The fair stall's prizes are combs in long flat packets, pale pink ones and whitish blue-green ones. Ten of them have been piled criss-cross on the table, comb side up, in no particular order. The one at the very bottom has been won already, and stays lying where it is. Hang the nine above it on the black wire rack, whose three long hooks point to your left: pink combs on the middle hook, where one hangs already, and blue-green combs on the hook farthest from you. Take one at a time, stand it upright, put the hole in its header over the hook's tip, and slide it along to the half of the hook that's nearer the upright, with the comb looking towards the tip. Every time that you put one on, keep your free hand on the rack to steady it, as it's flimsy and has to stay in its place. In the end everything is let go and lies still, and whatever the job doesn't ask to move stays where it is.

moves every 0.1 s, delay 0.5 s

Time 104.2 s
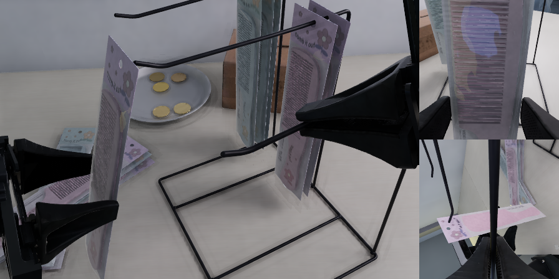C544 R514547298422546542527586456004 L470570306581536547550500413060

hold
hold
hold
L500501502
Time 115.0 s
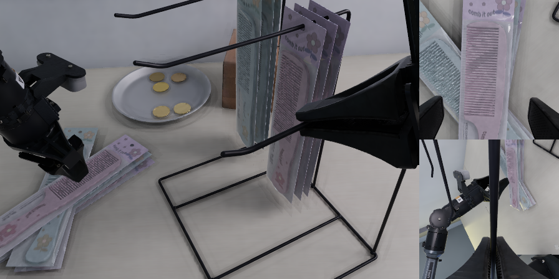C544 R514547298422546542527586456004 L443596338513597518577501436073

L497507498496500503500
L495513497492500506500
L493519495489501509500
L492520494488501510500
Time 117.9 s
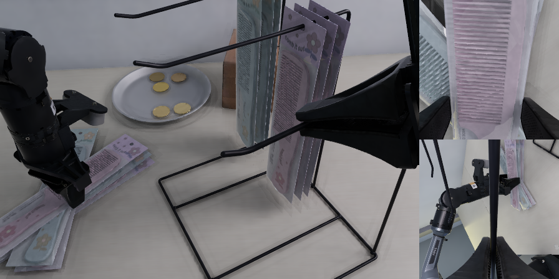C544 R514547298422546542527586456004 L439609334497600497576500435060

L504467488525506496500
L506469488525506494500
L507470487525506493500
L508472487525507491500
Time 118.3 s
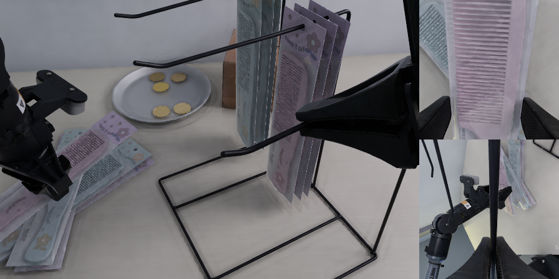C544 R514547298422546542527586456004 L438597330497598519575515435060

L510473487524507489500
L512474486523508487500
L513475486522508486500
L514476485521509485500
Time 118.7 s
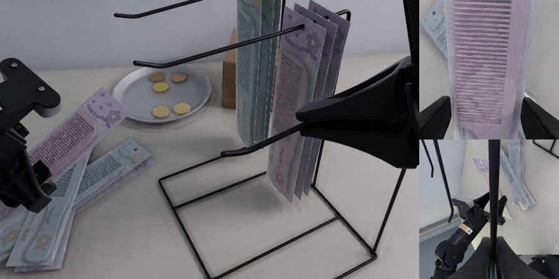C544 R514547298422546542527586456004 L439587325503590544572529436060

L515476484520510484500
L518476483518510483500
L518476483517510481500
L520477482514511480500
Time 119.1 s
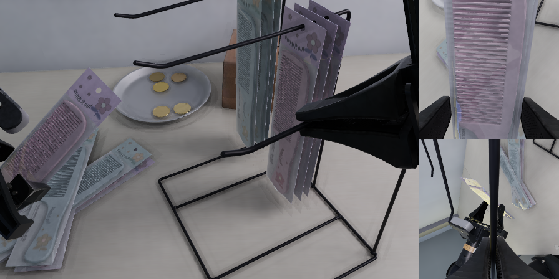C544 R514547298422546542527586456004 L441581320517575564570536439060

L522478481511513479500
L527480481505515479500
L530483481501517479500
L530488485495517481500
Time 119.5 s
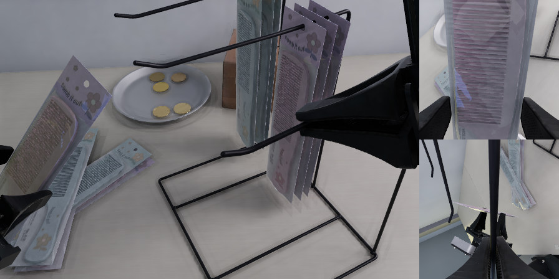C544 R514547298422546542527586456004 L446575313536557574569537438060

L528492489492516484500
L520496494492511490500
L516495501493509492500
L513495505494507494500
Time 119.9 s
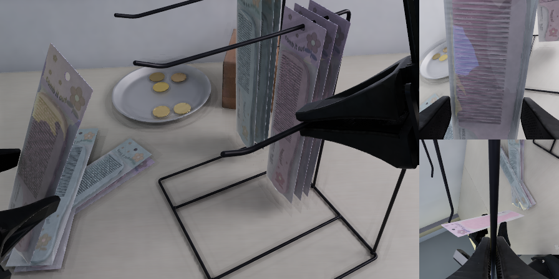C544 R514547298422546542527586456004 L454569307559538571567527430060

L512496506494506494500
L510496506495505496500
L508496506497503497500
L507497507498501497500
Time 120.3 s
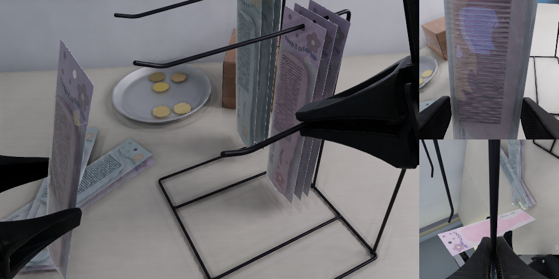C544 R514547298422546542527586456004 L461569303573535559558513420060

L507497508
L508496508500501498500
L506494508
L503494507
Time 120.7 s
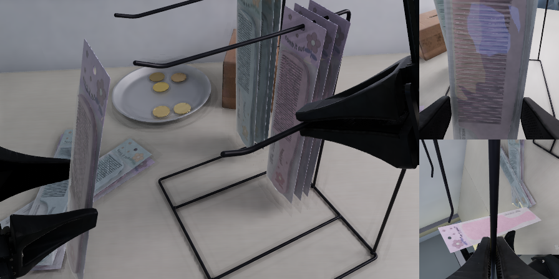C544 R514547298422546542527586456004 L465570303579537550552504415060

L501494505
L500494506
L500494506
L500494506
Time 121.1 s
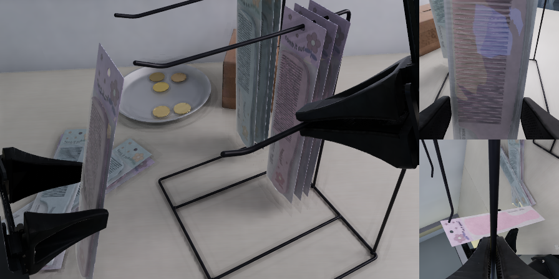C544 R514547298422546542527586456004 L467571304580538547551500414060

L500494505
L500496503
L500498502
hold
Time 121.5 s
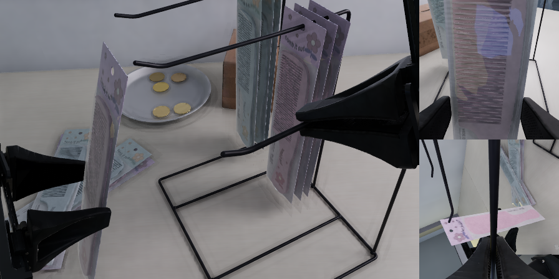C544 R514547298422546542527586456004 L468571304580538547551500414060

hold
hold
hold
L502501501
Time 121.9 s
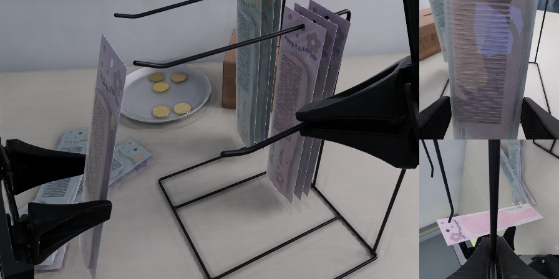C544 R514547298422546542527586456004 L468570306580537548551500414060

L504502503
L506504504
L507504504
L506504503
L505503502
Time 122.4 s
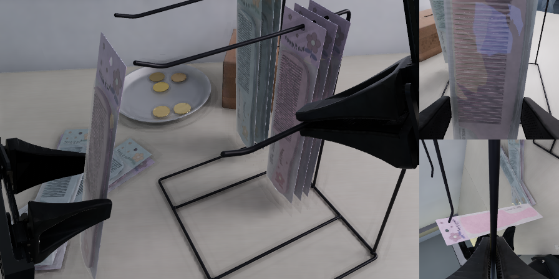C544 R514547298422546542527586456004 L468570306580536548551500414061

L504504501
L502504501
L501503500
L500503500
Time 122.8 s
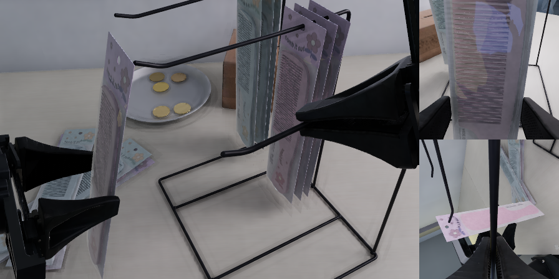C544 R514547298422546542527586456004 L470570307580535548551500414061

L500503499
L500503499
L500502499
hold
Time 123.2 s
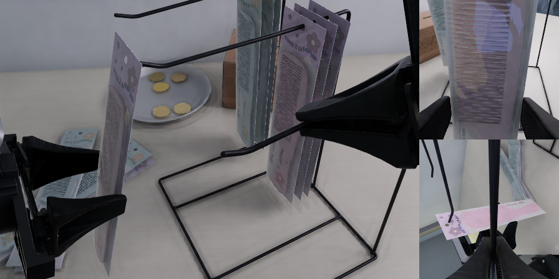C544 R514547298422546542527586456004 L471571308580535548551500414061

hold
hold
hold
L502500500
L503499500
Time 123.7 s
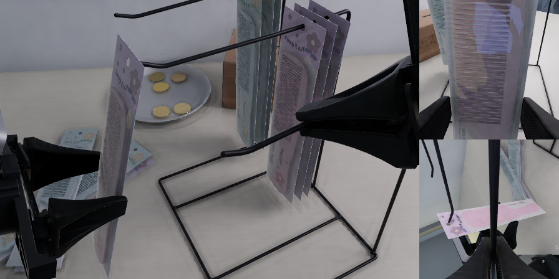C544 R514547298422546542527586456004 L471571308580536548551500414061

L503500501
L503501503
L503501503
L504502504
L505502504
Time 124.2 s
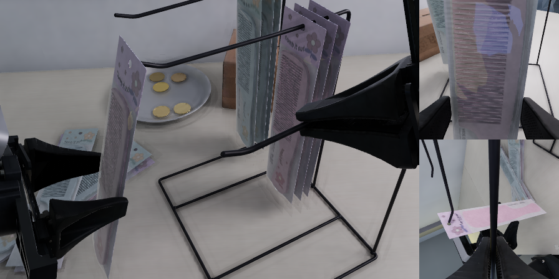C544 R514547298422546542527586456004 L471571307580536548551500414061

L506503504
L504502503
L502501503
L501500502
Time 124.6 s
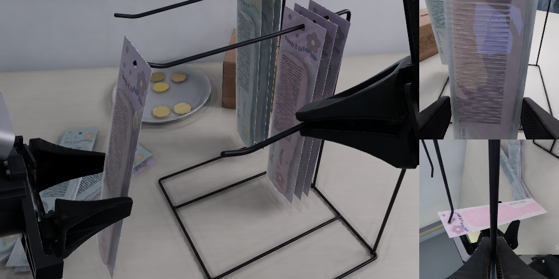C544 R514547298422546542527586456004 L472572308580536548551500414061

hold
hold
hold
L504502503501500499500
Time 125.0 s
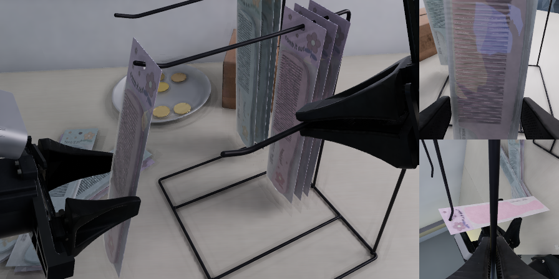C544 R514547298422546542527586456004 L474572308580536548551500414061

L507503505
L511503506502500497500
L513502506502501496500
L515501507503501495500
L515499507503501495500
L518498509504501495500
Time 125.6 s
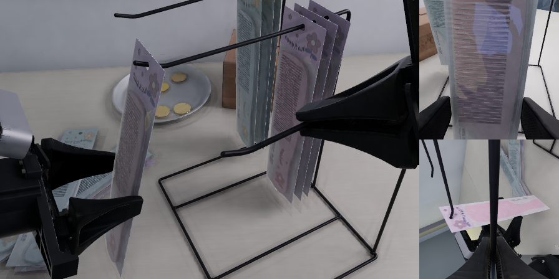C544 R514547298422546542527586456004 L474573309580537548551500414061

L520497510504501495500
L527497514505502493500
L532497517505502492500
L536497519505502491500
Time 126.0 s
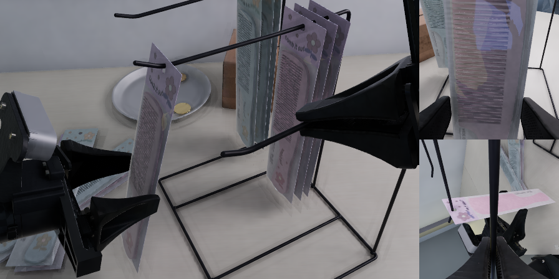C544 R514547298422546542527586456004 L478575311581534548551500414061

L538496520505502491500
L530496516505501493500
L530496516504501493500
L531495516504502493500
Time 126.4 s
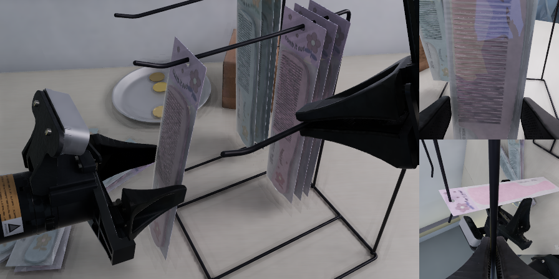C544 R514547298422546542527586456004 L485576315583528548550500413061

L528495514504502494500
L525495512503502495500
L521495510503501495500
L519495508502501496500
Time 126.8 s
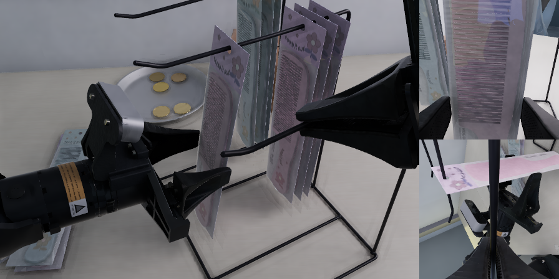C544 R514547298422546542527586456004 L497576321586520548548500413061

L516495507502501496500
L513495505502501497500
L510496504501501497500
L509495504
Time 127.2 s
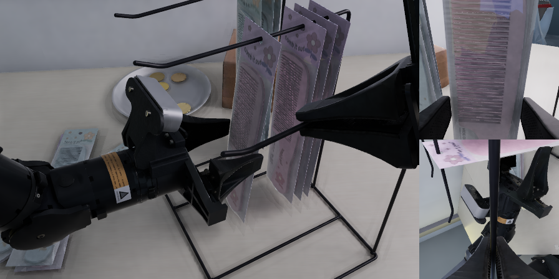C544 R514547298422546542527586456004 L506577326587515547547501412061

L508495504
L508496503501501498500
L508497503
L505498502
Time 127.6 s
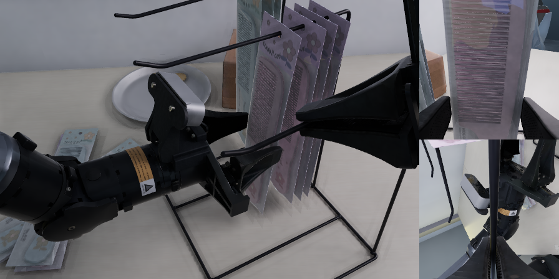C544 R514547298422546542527586456004 L511577329588512546547501411061

L503497501
L501497500
L500498499
L500498499
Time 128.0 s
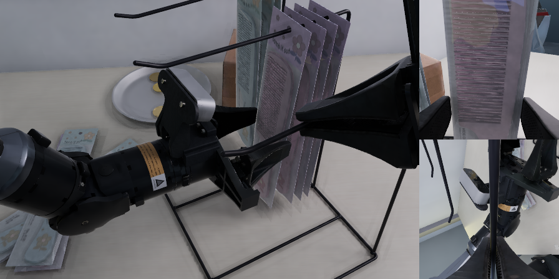C544 R514547298422546542527586456004 L514576330588510546546501411061

L500498499
L500498499
L500498499
L500498499
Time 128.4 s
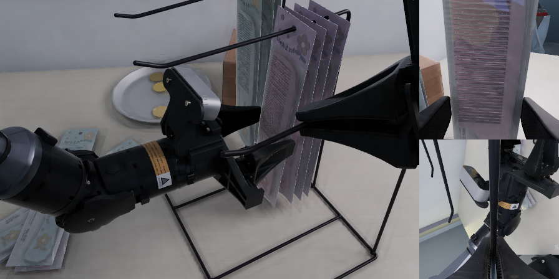C544 R514547298422546542527586456004 L515576331588510546546502411061

hold
hold
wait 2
L500498500501500500514
L500498500501500500514
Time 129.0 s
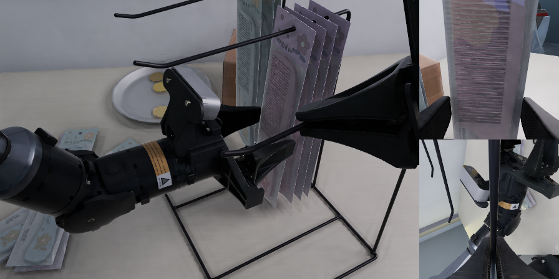C544 R514547298422546542527586456004 L515576331588510546546501411061

L486499494498498503509
L472500488495496506500
L475502490495496506500
L469507493494494508500
L462509495493491509500
L454511494491489511500
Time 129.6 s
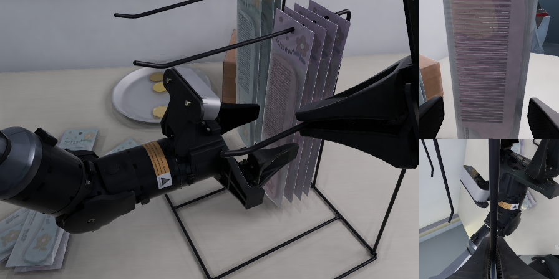C544 R514547298422546542527586456004 L514575330588510546546501411073

L451512496490488511500
L450514498490487511500
L453514500490487510500
L453515502490486511500
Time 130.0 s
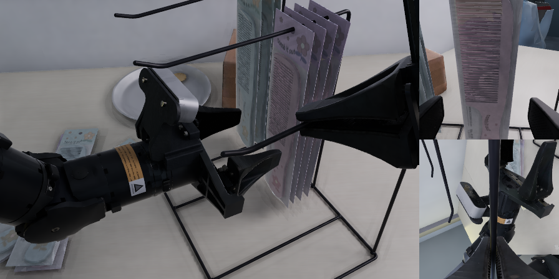C544 R514547298422546542527586456004 L507574326586516548548500412073

L452515504489485511500
L458515504490486510500
L457516506489486509500
L455518507488484509500
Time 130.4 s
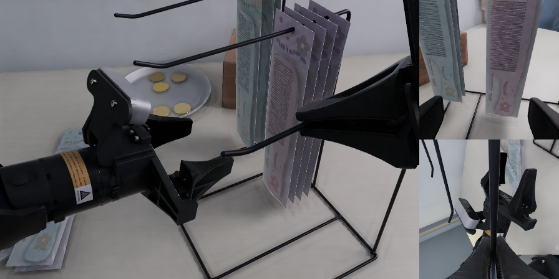C544 R514547298422546542527586456004 L493575324578529556558499419073

L462516506490487508500
L461517506488486508500
L458518508487484509500
L467514506489487507500
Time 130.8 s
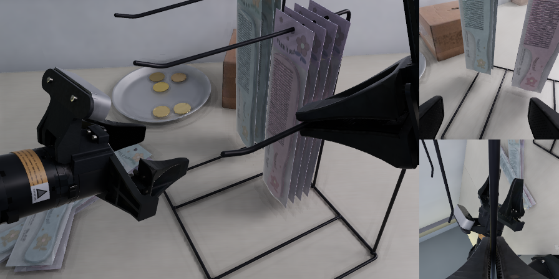C544 R514547298422546542527586456004 L479578325565542564571498429073

L467513508488487507500
L465512511488486507500
L461513513485483508500
L461515513483483508500
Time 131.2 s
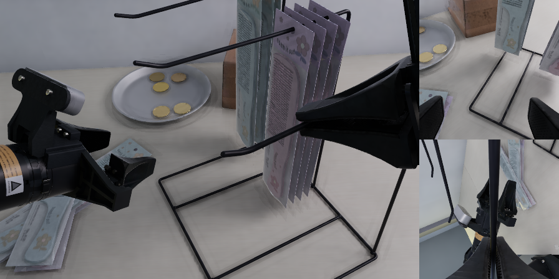C544 R514547298422546542527586456004 L468581328553552567579498439073

L463516513482482508500
L465519512480483507500
L466521510479483507500
L469520508479485507500
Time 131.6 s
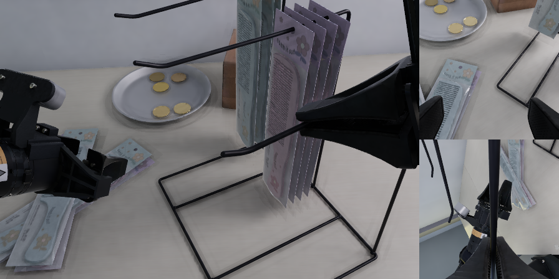C544 R514547298422546542527586456004 L458585330538564566588496453073

L478516504484489505500
L481515503485490504500
L483515503485490504500
L484515503485490503500
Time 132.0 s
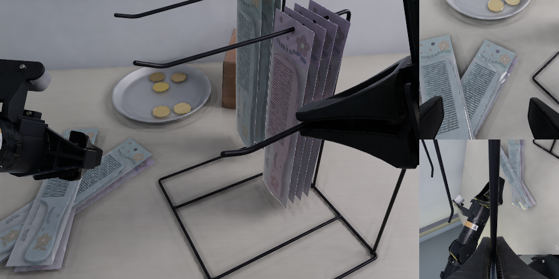C544 R514547298422546542527586456004 L448588335522577560596496471073

L487512501489493503500
L489511499489494502500
L490511500488493502500
L490512500486493502500
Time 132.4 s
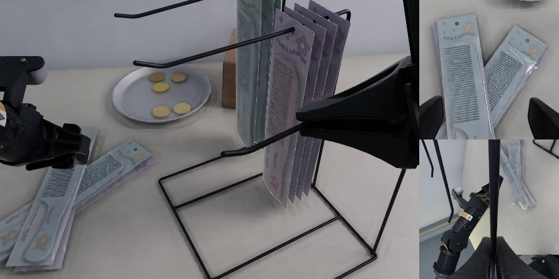C544 R514547298422546542527586456004 L441592338511587549598497483073

L490512499487493503500
L491512498486493503500
L491513497485493503500
L492510497489495502500
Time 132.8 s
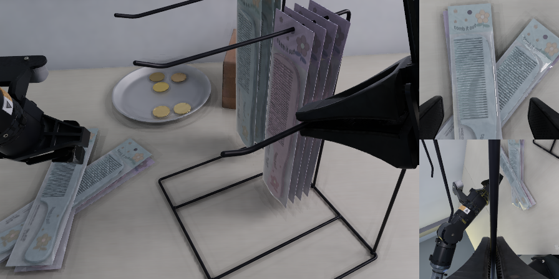C544 R514547298422546542527586456004 L439594339506591540600498490073

L493508496492497501500
L495506496495498501500
L495505497496499501500
L495505497497499501500
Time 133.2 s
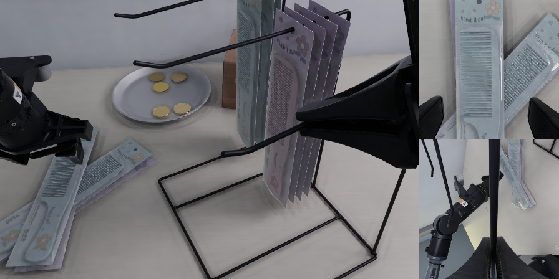C544 R514547298422546542527586456004 L437596340502596530600499497073

L495504497497499501500
L496504498497499501500
L498503498
hold
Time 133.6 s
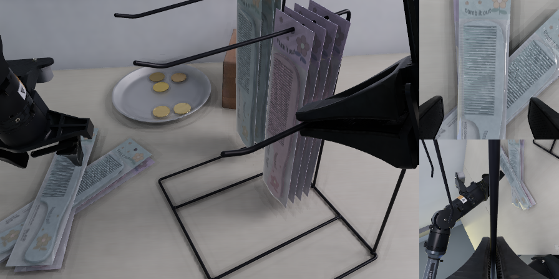C544 R514547298422546542527586456004 L437597340501597524600499500073

hold
hold
hold
L500506498495501500500
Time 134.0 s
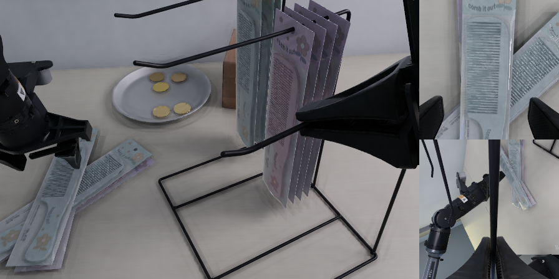C544 R514547298422546542527586456004 L436598339500598522600500501073

L500512496490501500500
L500518494485501499500
L500520493485501499500
L500517493487501499500
L501515495490501499500
L501512496493500500500
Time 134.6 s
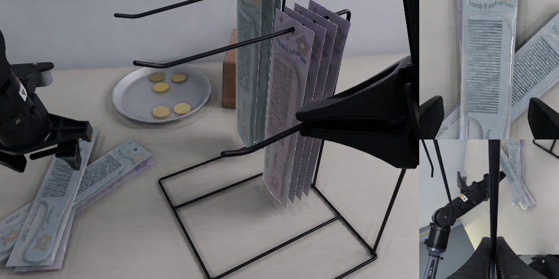C544 R514547298422546542527586456004 L436599339499598519600500501073

L501510497494500500500
L500509497495500500500
L500506498497500499500
L500506499
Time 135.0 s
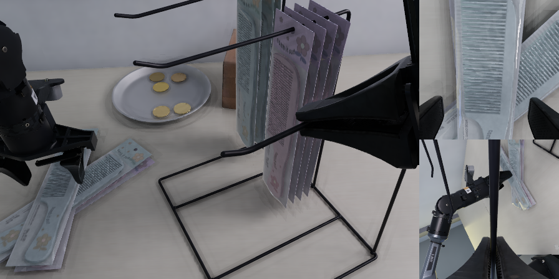C544 R514547298422546542527586456004 L436606338500600504600500501073

L500507499
L500506499
L500504499
L500503500
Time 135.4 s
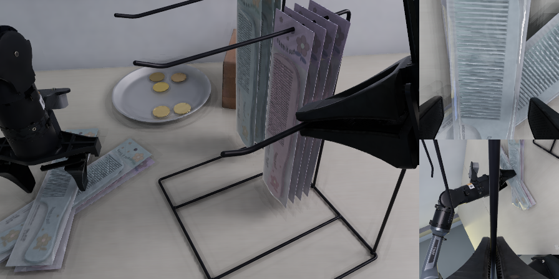C544 R514547298422546542527586456004 L436609337500600497600500501073

L500503499500501500495
L500502499500501500495
L500502500500501500490
L500502500500500500490
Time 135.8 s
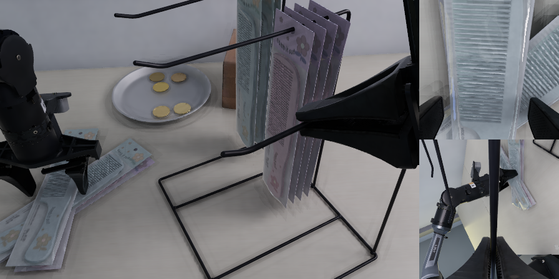C544 R514547298422546542527586456004 L436610337501600496600500501073

L500501499500500500490
L500501499500500500490
L500501499500500500490
L500501499500500500495
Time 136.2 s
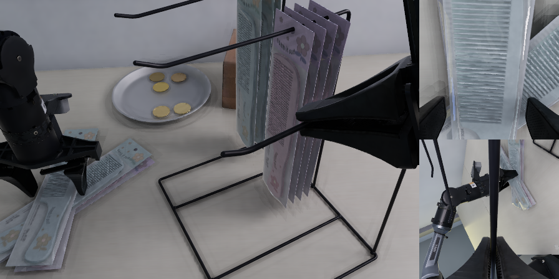C544 R514547298422546542527586456004 L436611337500600496600500501068

L499491499504501501495
L497481498508502501495
L496471497514505502505
L497463500519507503500
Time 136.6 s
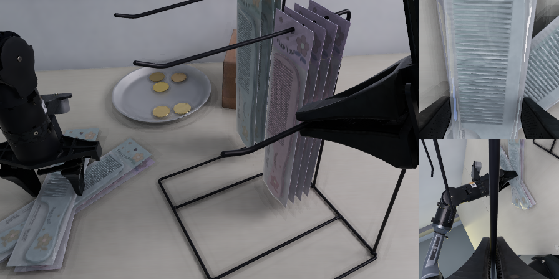C544 R514547298422546542527586456004 L436611337501600496600499501060

L499462501523510504500
L501464502524511504500
L503467502523511504500
L504469502523512503500
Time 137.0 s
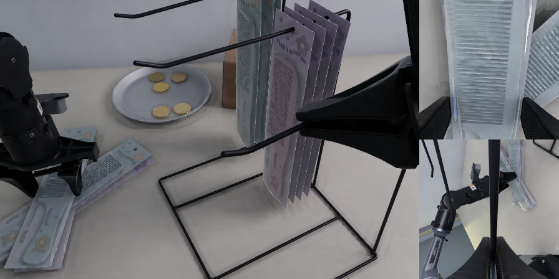C544 R514547298422546542527586456004 L435609335501600499600499500060

L505471502523512502500
L506472502523513501500
L508473502523513500500
L509473502523514499500
